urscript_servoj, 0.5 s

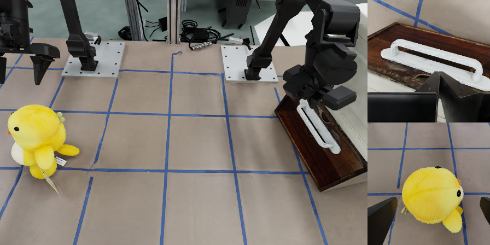R joints 1 71 73 -44 0 0, 353 -371 286, 74 1 -67, 2 -100 0, 86. L joints -1 98 100 -81 -22 68, 345 432 234, 21 37 -91, -89 -32 -33, 0. Camera 728 45 690, -55 2 -83, -3 100 4
servoj([0.0105, 1.2344, 1.2760, -0.7767, -0.0060, -0.0060]) # right
rq_move(0) # right
servoj([-0.0233, 1.7023, 1.7516, -1.4091, -0.3765, 1.1943]) # left
rq_move(255) # left

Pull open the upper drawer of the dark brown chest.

servoj([-0.0258, 1.7858, 1.8485, -1.5174, -0.4023, 1.2597]) # left
